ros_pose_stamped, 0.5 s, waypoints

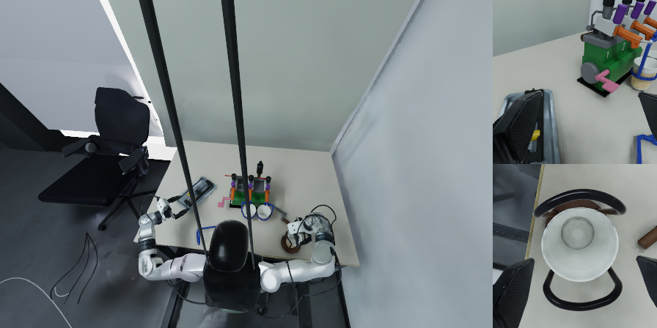R 204 -285 121, -7 24 -97, 96 27 0, 82. L 272 280 200, 70 -70 -14, -71 -71 2, 81. Camera -124 -46 1026, 63 4 -77, 9 -100 2
right_pose: {position: {x: 0.2038, y: -0.2855, z: 0.1210}, orientation: {x: -0.598, y: -0.791, z: -0.077, w: 0.102}}
right_gripper: {position: 0.0818}
left_pose: {position: {x: 0.2717, y: 0.2801, z: 0.2002}, orientation: {x: 0.700, y: -0.285, z: 0.602, w: 0.256}}
left_gripper: {position: 0.0806}

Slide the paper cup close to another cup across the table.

right_pose: {position: {x: 0.1999, y: -0.2775, z: 0.0874}, orientation: {x: -0.591, y: -0.796, z: -0.077, w: 0.106}}
right_gripper: {position: 0.0819}
left_pose: {position: {x: 0.2716, y: 0.2793, z: 0.2001}, orientation: {x: 0.700, y: -0.283, z: 0.603, w: 0.257}}
left_gripper: {position: 0.0820}
